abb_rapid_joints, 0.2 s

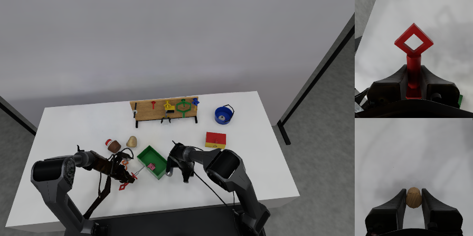R joints 38 122 -69 -8 56 -31, 245 -103 67, -5 -26 -96, -98 21 0, 22. L joints 0 112 -43 -48 47 84, 234 184 76, -15 -55 -82, 64 58 -51, 16. Camera -89 -33 1042, 56 -3 -83, -8 -100 -2
T_ROB_R: MoveAbsJ [38.5,122.0,-68.6,-7.6,56.0,-30.6], vmax, fine, tool0;
T_ROB_R: g_MoveTo 22.3;
T_ROB_L: MoveAbsJ [0.1,112.4,-42.7,-47.7,46.5,83.5], vmax, fine, tool0;
T_ROB_L: g_MoveTo 15.9;

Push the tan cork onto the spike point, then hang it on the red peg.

T_ROB_R: MoveAbsJ [39.8,120.5,-66.6,-9.7,52.9,-29.8], vmax, fine, tool0;
T_ROB_R: g_MoveTo 9.1;
T_ROB_L: MoveAbsJ [-2.3,110.8,-42.1,-45.5,43.9,81.9], vmax, fine, tool0;
T_ROB_L: g_MoveTo 0.0;
